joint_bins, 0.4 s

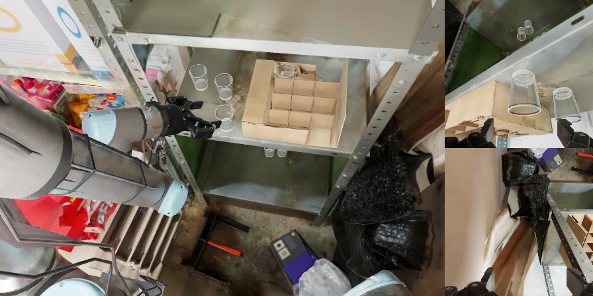R joints 44 -127 110 -95 -69 -42, 376 -370 425, 50 0 -87, 0 100 0, 87. L joints 73 -69 143 -217 -110 15, 508 193 107, 61 -54 -58, 67 74 0, 80. Camera 72 -1 751, 46 19 -87, 20 -97 -11

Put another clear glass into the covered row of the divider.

128 128 128 128 128 128 255 124 138 122 123 131 126 234
